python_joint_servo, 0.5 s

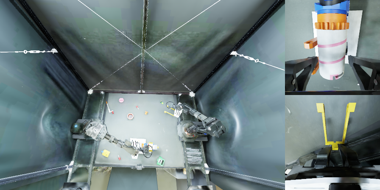R joints -60 -18 55 1 52 -32, 172 -366 75, 0 0 -100, 89 -45 0, 19. L joints -24 27 -7 11 74 -27, -151 51 92, 19 -1 -98, -98 3 -19, 63. Camera -196 16 1252, 43 -2 -90, 1 -100 3
right.servo_j([-1.043, -0.315, 0.963, 0.017, 0.903, -0.557])
right.gripper.move(0.019)
left.servo_j([-0.423, 0.463, -0.117, 0.191, 1.287, -0.475])
left.gripper.move(0.063)

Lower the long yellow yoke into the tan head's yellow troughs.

right.servo_j([-0.793, -0.326, 0.757, 0.023, 1.118, -0.378])
right.gripper.move(0.007)
left.servo_j([-0.447, 0.430, -0.227, 0.176, 1.436, -0.445])
left.gripper.move(0.064)
